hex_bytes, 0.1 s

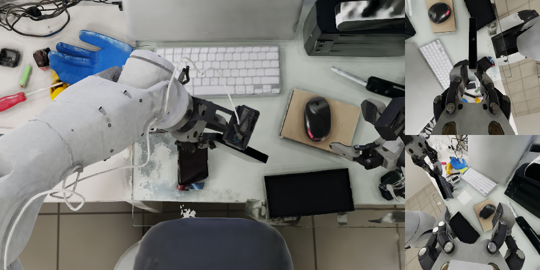R 264 949 187, -76 40 51, 62 21 75, 100. L 18 976 171, 44 89 -14, -35 3 -94, 17. Camera 1166, 0 98 17, 100 0 0

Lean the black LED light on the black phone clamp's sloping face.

8008008008008008002B97C983D8067B88546FBFFF
